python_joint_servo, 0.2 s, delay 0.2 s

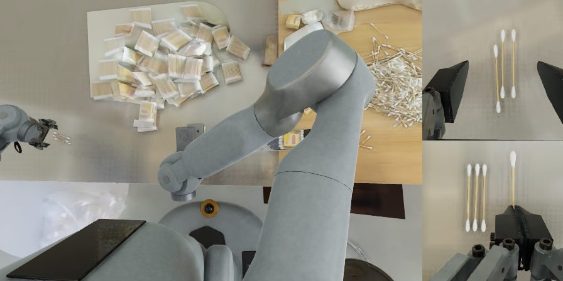R joints -163 -76 76 110 134 31 62, 349 -22 -2, 44 1 -90, 1 -100 -1, 4. L joints 48 -21 10 -93 -132 -5 -68, 369 541 -3, 12 35 -93, 94 -35 0, 61. Camera 156 -196 850, 22 17 -96, 4 -99 -17
right.servo_j([-2.852, -1.319, 1.334, 1.921, 2.345, 0.548, 1.076])
right.gripper.move(0.004)
left.servo_j([0.846, -0.374, 0.175, -1.625, -2.300, -0.085, -1.194])
left.gripper.move(0.061)

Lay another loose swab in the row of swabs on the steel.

right.servo_j([-2.863, -1.321, 1.334, 1.920, 2.348, 0.550, 1.077])
right.gripper.move(0.001)
left.servo_j([0.846, -0.374, 0.175, -1.625, -2.300, -0.085, -1.193])
left.gripper.move(0.062)
